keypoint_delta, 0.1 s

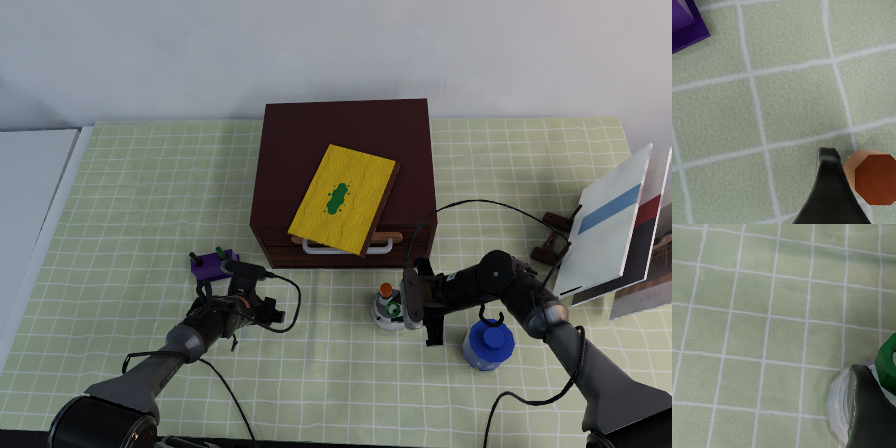R 45 780 251, -63 77 4, -6 -11 99, 24. L -227 894 308, 11 91 41, 97 0 -26, 43. Camera 945, -7 88 48, 100 8 0

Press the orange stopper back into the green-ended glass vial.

R500500500498497523501503476 L500520499504501496495501498
